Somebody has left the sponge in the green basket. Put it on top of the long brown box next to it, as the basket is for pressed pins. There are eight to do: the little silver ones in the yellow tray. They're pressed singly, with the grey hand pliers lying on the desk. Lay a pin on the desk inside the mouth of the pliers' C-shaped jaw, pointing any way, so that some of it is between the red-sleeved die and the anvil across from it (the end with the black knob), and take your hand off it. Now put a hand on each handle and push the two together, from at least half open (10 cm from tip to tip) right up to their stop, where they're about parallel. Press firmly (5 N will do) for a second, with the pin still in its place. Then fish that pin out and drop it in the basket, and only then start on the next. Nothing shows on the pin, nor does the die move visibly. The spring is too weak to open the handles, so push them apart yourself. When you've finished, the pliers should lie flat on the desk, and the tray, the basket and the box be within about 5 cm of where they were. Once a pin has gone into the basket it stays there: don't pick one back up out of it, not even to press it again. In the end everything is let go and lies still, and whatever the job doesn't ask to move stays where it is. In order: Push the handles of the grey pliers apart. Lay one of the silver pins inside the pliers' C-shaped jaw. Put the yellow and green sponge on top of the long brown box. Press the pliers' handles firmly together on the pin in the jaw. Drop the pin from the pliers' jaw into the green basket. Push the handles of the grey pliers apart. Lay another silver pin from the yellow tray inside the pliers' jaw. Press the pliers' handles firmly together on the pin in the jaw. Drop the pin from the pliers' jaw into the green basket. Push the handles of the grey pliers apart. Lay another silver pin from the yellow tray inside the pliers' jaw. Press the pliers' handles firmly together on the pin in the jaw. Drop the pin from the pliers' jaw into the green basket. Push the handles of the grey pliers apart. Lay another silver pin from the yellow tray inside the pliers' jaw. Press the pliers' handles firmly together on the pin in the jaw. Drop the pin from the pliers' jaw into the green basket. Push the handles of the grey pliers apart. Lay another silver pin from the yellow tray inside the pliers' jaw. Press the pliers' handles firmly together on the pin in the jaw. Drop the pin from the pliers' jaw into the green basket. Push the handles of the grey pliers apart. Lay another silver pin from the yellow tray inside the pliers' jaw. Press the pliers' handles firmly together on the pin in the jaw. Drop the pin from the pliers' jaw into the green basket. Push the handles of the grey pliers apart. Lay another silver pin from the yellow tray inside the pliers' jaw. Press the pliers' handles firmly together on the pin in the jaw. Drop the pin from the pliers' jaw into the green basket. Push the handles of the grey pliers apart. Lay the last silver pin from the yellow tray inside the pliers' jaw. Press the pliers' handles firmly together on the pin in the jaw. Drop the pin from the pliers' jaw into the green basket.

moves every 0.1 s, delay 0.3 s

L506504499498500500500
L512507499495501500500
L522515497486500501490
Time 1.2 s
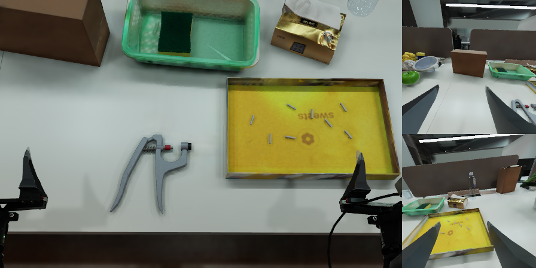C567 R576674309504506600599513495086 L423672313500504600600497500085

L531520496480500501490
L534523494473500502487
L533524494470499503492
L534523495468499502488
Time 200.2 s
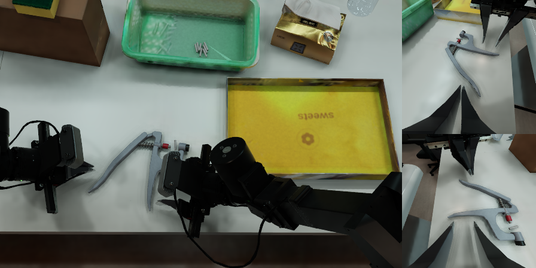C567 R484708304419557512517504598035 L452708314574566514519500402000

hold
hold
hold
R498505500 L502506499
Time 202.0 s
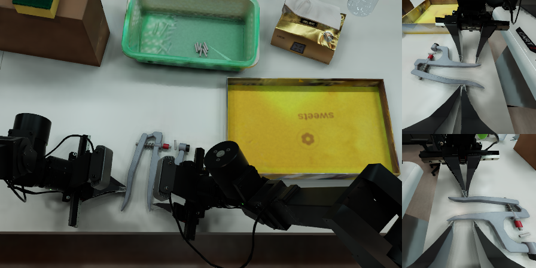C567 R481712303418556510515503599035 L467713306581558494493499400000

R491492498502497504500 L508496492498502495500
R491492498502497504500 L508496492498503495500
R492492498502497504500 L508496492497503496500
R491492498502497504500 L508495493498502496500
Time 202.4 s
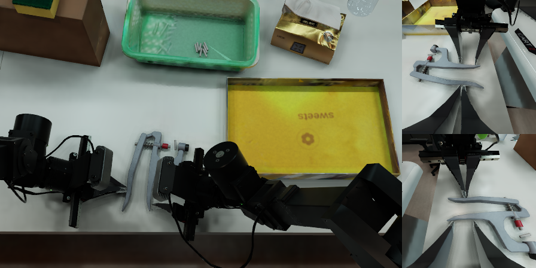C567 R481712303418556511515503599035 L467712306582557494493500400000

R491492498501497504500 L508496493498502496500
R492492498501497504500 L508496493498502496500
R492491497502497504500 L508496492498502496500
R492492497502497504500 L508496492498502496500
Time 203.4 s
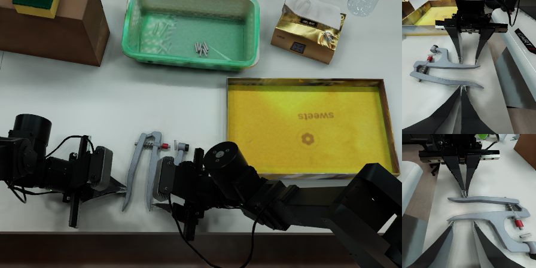C567 R481712303418556511515503599035 L467712306582557494493500400000

R492492498502497504500 L508496493498502496500
R492491498502497504500 L508496492498502496500
R491491498502497504500 L508496492498502496500
R492491497502497504500 L508496492498502496500
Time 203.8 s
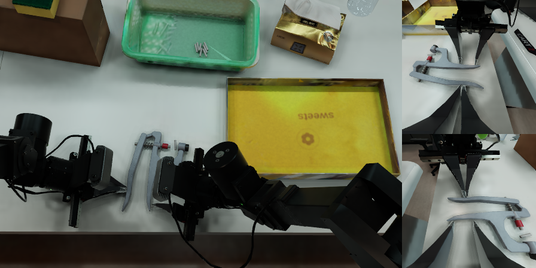C567 R481712303418556511515503599035 L467712305582557494493499400000

R492491497502497504500 L508496492498502496500
R491492498502497504500 L508496493498502496500
R495494499501498503500 L505498495499502497500
R498496500501499501500 L502499497499501499500
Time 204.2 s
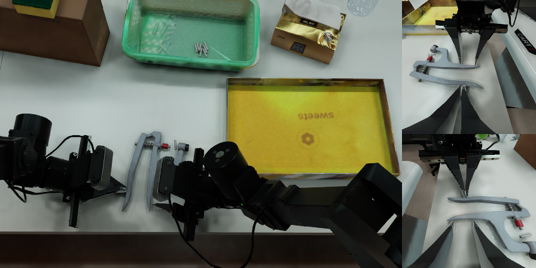C567 R481712303418556511515503599035 L467712306582557494493499400000

R501497500500500500500 L499500499500500500500
R504500501500501499500 L496502501500500502500
R508495501499502499500 L491496501500498502514
R512491500498504498500 L487491500500496502507
R511483501492513493500 L482477502499484504520
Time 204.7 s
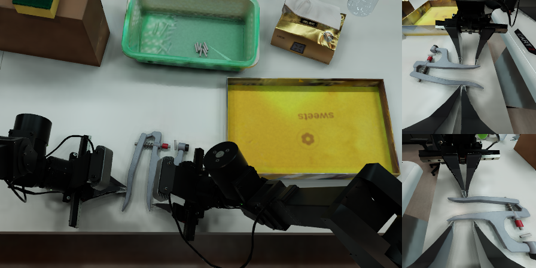C567 R481712303418556511515503599035 L467712305582557494493500400000

R509479501486522488500 L481468502497473505515
R507482508481531484492 L481465509495462505529
R510489514478537482492 L481470514494457506520
R513499519477539480492 L480472521493453506529
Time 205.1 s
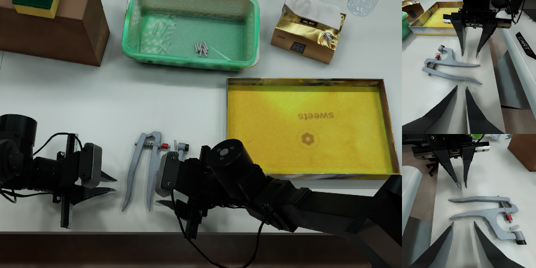C567 R483706303421560515524506597035 L463706306581559504504501400017

R514502521477539480500 L480473524493452505520
R514506522477539479494 L478473526494454504529
R515507522477538479500 L477472527495456504520
R515505523478538480494 L480476523497467504519
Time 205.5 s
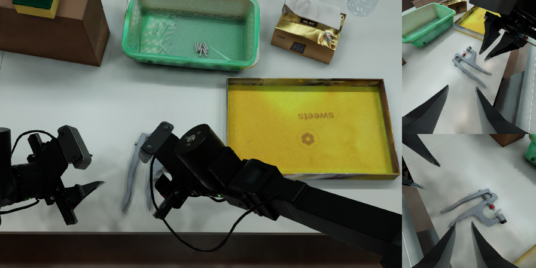C567 R483699310444578528563518576026 L457693310566565538552498414053

R517504524478538480500 L483483517498477503510
R519506525480534481493 L489492509499488502505
R520509524482530482495 L493496505500494501500
R518513517488519487500 L496498503501497501500
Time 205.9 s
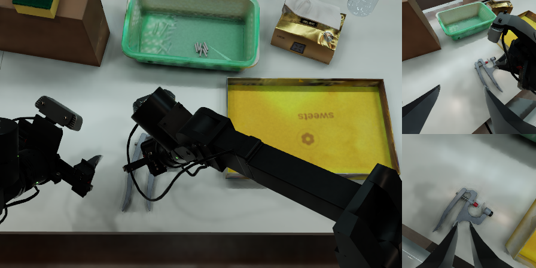C567 R483699320474594523592517535019 L452684318540570558583498445082

R516514510494509492500 L497497504
R511508503498502496500 L497497504502498501500
R507502502 L496497504502498501500
R505500500 L497497504
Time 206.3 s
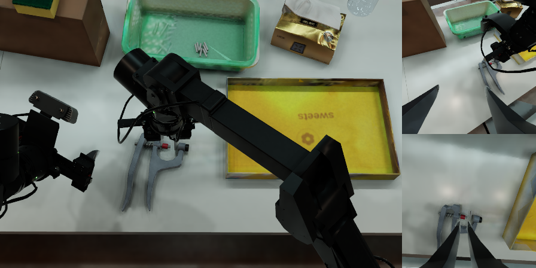C567 R486703330495599510600505503013 L450683319537572559586497450085

R505499500 L499497503
R506499500 L500498502
R506500499
R505500499
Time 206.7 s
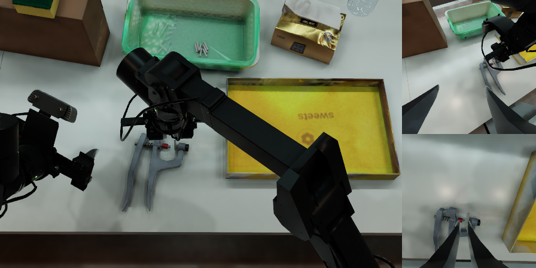C567 R487704331496599510600504502013 L450683320535572560587498451085

R504499499
R502499500
hold
hold
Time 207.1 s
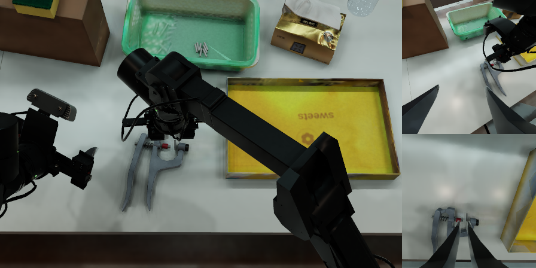C567 R488705330497600509600503502013 L449682320535571561587499451085

hold
R501503501500503500500
R502508501500506500500
R502515502500508500500
R501520502500508500500
R499519502501505501500
R499519501
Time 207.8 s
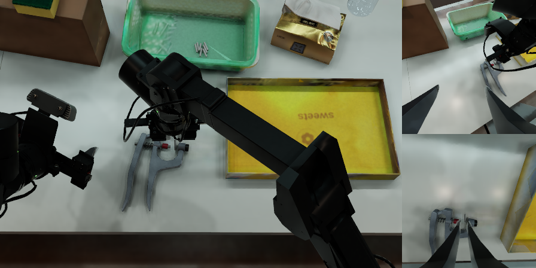C567 R489706330498600509600502499013 L449682320535571561587499451085

R499512501
R498506501
R499504500499501500488
R499503500499501500488
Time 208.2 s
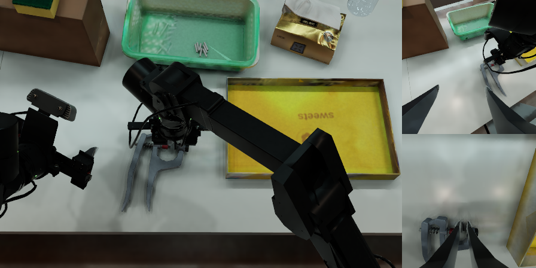C567 R490712331499600510600502494013 L449682320535571561587499451085

R499503499
R499504499
R499503499
R500503499
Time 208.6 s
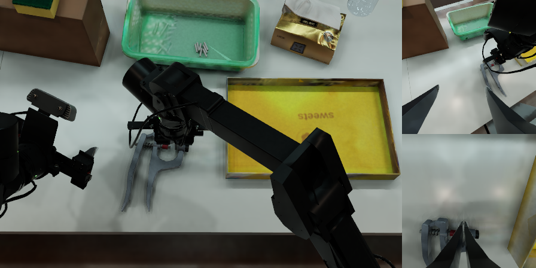C567 R490712331498599510600502494002 L449682320535571561587499451085

R500503499
R500502499
R499495501
R498488502
R500476505501499500499
R502465508503499501499
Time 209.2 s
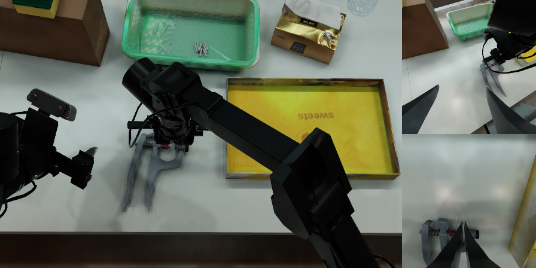C567 R489712331499599510600502493002 L449682320535571561587499451085

R507454518508497503499
R511445526512494504499
R514453544518491506499
R516469557521490507499
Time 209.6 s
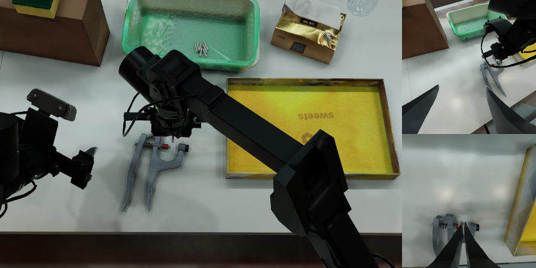C567 R489705333497599511600504493002 L449682320535571561587499451085

R516486566521490507499
R514491569521490507499
R511490571520490507499
R510494571518490506499
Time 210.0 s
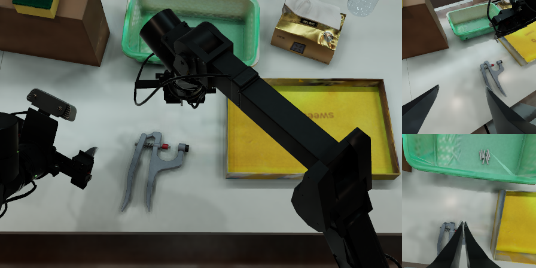C567 R494693349488595528599512503002 L449682320535571561587499451085

R509513560513492504499
R508527550509495503499
R502527531505496502499
R499518519503497501499
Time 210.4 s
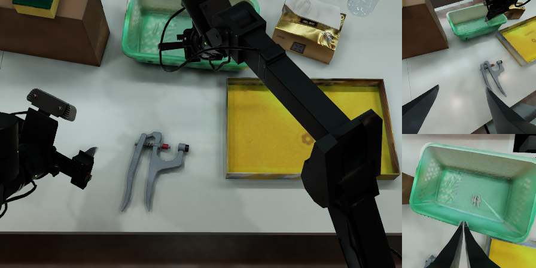C567 R500694374478587545597517515002 L449682320535571561587499451085

R496500511504498501499
R496492507504499502499
R497490505504499501499
R498490504503499501499
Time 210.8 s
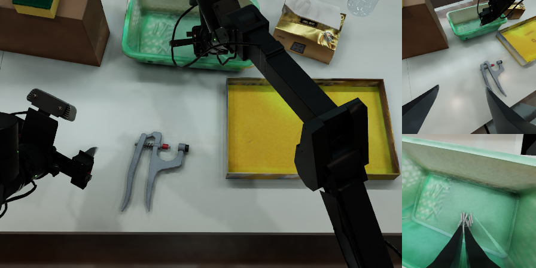C567 R503707384476586546597518518002 L449682320535571561587499451085

R498491503503499501499
R498491503503499501499
R498492503
R499492502
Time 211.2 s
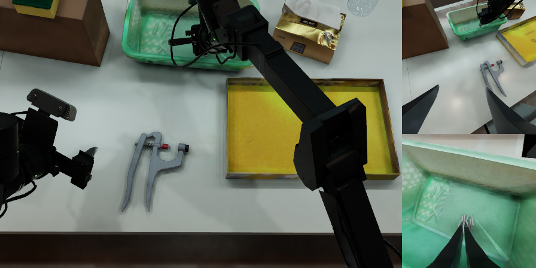C567 R502707385475585547597518519002 L449682320535571561587499451085

R499494501
R499496501
hold
hold
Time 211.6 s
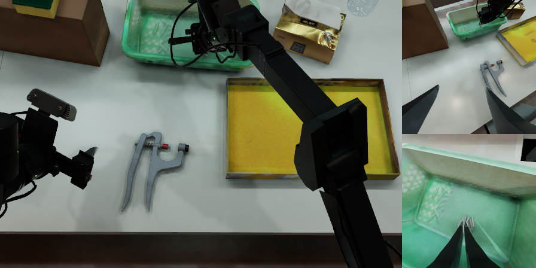C567 R502706386474584548596518520002 L449682320535571561587499451085

hold
R500500500500500500514
R500500500500500500512
R500500500500500500508
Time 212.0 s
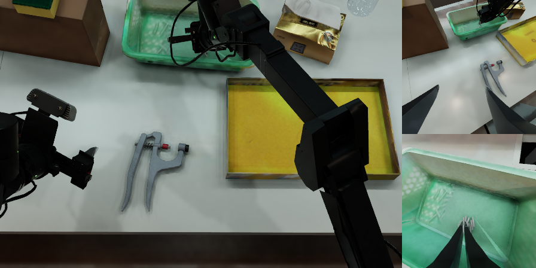C567 R502705386474583549596518520002 L449682320535571561587499451085

hold
hold
hold
hold
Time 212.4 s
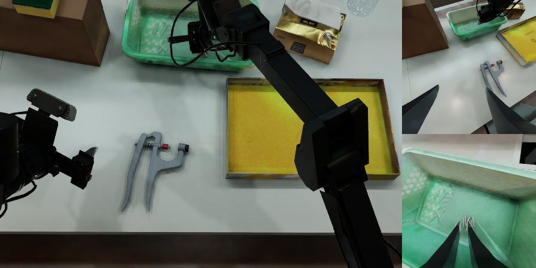C567 R502705386474583549596518520013 L449682320535571561587499451085

hold
R502493497499500499507
R503485494499500499507
R509469483497500496523
R513455474496500493520
R521455460494500490532
R526464449493499489523
